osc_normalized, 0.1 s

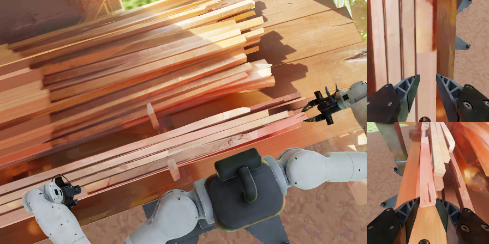R 197 -444 112, 4 66 -75, 100 -1 4, 32. L 193 573 144, 2 -12 -99, -100 0 -2, 31. Camera -4 181 1514, 24 -8 -97, -33 -94 0

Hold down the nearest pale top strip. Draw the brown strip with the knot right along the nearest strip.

[0.000, 0.000, 0.000, 0.000, 0.000, 0.000, 0.49, 0.002, -0.043, 0.000, 0.000, 0.000, 0.000, 0.47]
